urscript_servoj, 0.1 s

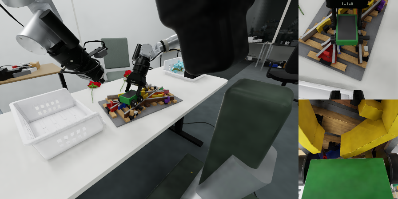R joints -59 -26 64 -72 -79 47 30, 289 72 100, -12 58 -81, -98 -22 -1, 72. L joints -69 103 -99 -117 -25 -23 19, 243 273 242, 14 -60 -79, -97 -22 0, 16. Camera -295 509 447, 62 -62 -48, -70 -71 0
servoj([-1.0252, -0.4533, 1.1125, -1.2592, -1.3852, 0.8121, 0.5244]) # right
rq_move(54) # right
servoj([-1.2062, 1.7997, -1.7204, -2.0337, -0.4400, -0.3991, 0.3315]) # left
rq_move(209) # left

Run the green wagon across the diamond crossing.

servoj([-1.0140, -0.4896, 1.1068, -1.2716, -1.4005, 0.8203, 0.4999]) # right
rq_move(64) # right
rq_move(211) # left
